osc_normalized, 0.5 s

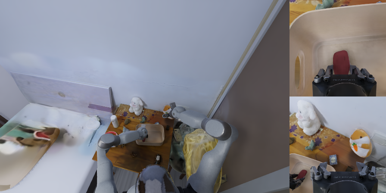R 647 -220 318, 53 11 -84, 19 -98 -1, 80. L 595 10 17, 33 -8 -94, -23 -97 0, 44. Camera -63 31 1343, 69 -4 -72, -8 -100 -2

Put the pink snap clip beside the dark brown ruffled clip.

[0.000, 0.000, 0.000, 0.000, 0.000, 0.000, -0.57, 0.008, -0.003, 0.444, -0.009, 0.001, -0.016, 1.00]
